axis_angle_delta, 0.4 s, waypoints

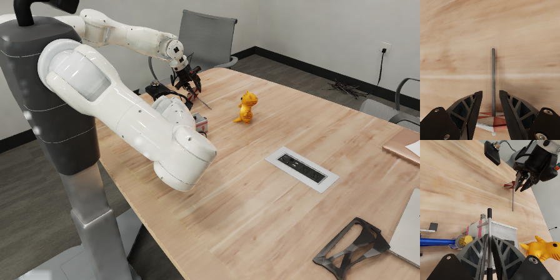R 382 -54 114, 60 53 -59, 75 -14 65, 5. L 635 156 69, 39 -19 -90, -91 7 -41, 24. Camera -241 -856 752, 56 59 -58, 72 -69 0

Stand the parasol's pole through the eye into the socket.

right position: 0.0 -0.2 -0.2; rotation: -0.85 0.35 -0.39 0.4; gripper: 0.0
left position: 1.1 -0.7 -4.0; rotation: -1.00 0.08 -0.02 0.2; gripper: 2.4
